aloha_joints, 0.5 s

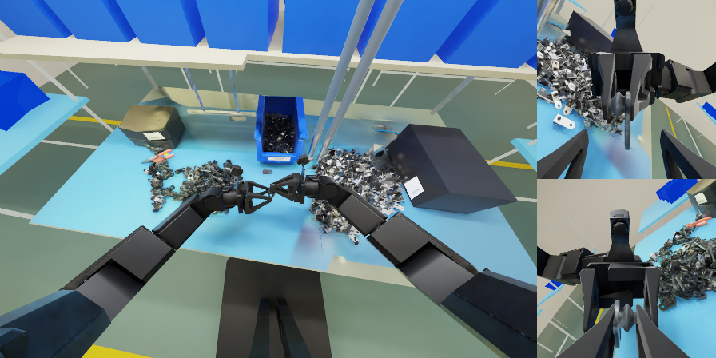R joints -14 23 39 -79 -75 52 34, 432 8 194, 1 100 0, 79 0 -61, 17. L joints 9 -27 -37 81 71 -55 -28, 414 28 177, 7 -100 0, -79 -5 61, 61. Torso joints 17. Base. Camera 217 26 625, 50 0 -87, -1 -100 0
[0.157, -0.474, -0.642, 1.408, 1.242, -0.960, -0.482, 0.61, -0.247, 0.399, 0.689, -1.384, -1.311, 0.911, 0.593, 0.17, 0.017, 0.000, 0.000, 0.000]

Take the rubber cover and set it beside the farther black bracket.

[0.085, -0.589, -0.565, 1.683, 1.159, -0.355, -0.648, 0.62, -0.214, 0.475, 0.699, -1.638, -1.018, 0.288, 0.840, 0.00, 0.017, 0.000, 0.000, 0.000]
